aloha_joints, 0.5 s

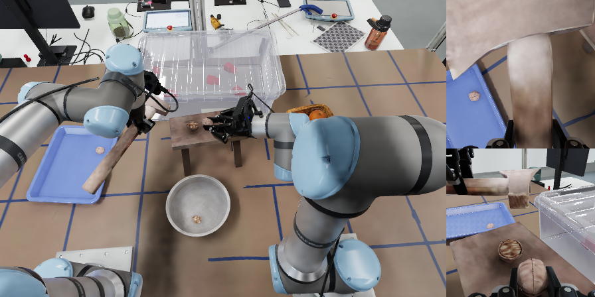R joints 88 -78 139 -194 -31 -43, 459 -23 211, 37 86 -36, 92 -40 0, 32. L joints -103 -83 -111 -70 104 19, 429 207 252, 16 21 -97, -51 -82 -26, 39. Camera -82 -43 935, 52 -3 -85, -6 -100 -1
[-1.791, -1.451, -1.943, -1.222, 1.813, 0.338, 0.44, 1.543, -1.362, 2.422, -3.381, -0.540, -0.756, 0.36]

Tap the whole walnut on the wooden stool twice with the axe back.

[-1.579, -1.537, -2.195, -0.995, 1.575, 0.241, 0.00, 1.543, -1.362, 2.422, -3.381, -0.540, -0.756, 0.00]
